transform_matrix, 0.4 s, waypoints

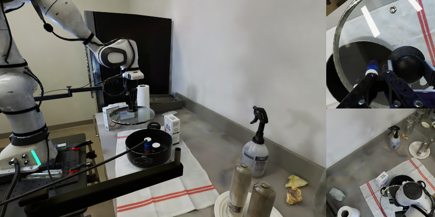R 449 35 244, 0 0 -100, 54 84 0, 46. Camera 258 -797 564, 38 85 -36, 91 -41 0
matrix: -0.842 0.539 -0.005 0.449 0.539 0.842 0.002 0.035 0.005 -0.001 -1.000 0.244; gripper: 0.046

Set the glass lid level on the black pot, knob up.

matrix: -0.645 0.764 -0.006 0.486 0.764 0.645 -0.008 -0.072 -0.002 -0.009 -1.000 0.223; gripper: 0.006
